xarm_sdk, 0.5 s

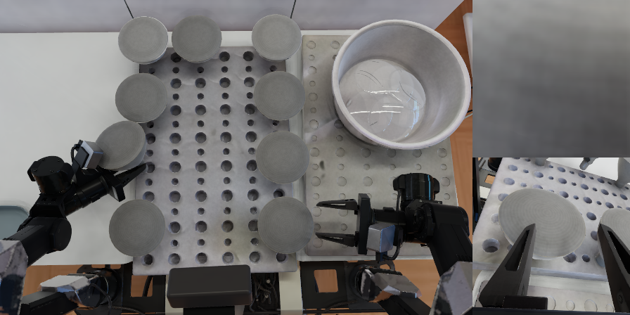R 143 -182 168, 11 97 -21, 95 -4 29, 56. L 277 208 77, 54 -73 -42, -61 -68 40, 33. Camera 126 -9 868, 20 -1 -98, -2 -100 1
right.set_servo_cartesian([142.6, -182.4, 167.6, 125.4, -68.9, 140.1])
right.set_gripper_position(487)
left.set_servo_cartesian([276.9, 207.7, 76.9, 136.9, -54.6, -4.6])
left.set_gripper_position(288)

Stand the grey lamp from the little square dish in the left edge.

right.set_servo_cartesian([142.5, -182.4, 167.7, 125.4, -68.9, 140.1])
right.set_gripper_position(498)
left.set_servo_cartesian([275.6, 198.4, 69.3, 138.3, -56.5, -8.3])
left.set_gripper_position(0)
